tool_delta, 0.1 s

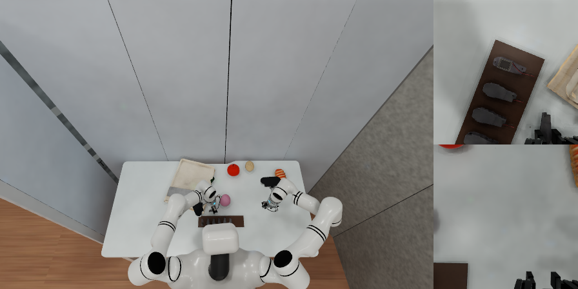R 273 1272 420, 0 99 10, 100 0 1, 28. L -32 1391 448, 6 100 3, -40 0 92, 17. Camera 1403, -1 84 55, 100 1 0

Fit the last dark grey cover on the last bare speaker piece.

R500500500500500500501 L499498501500500500483
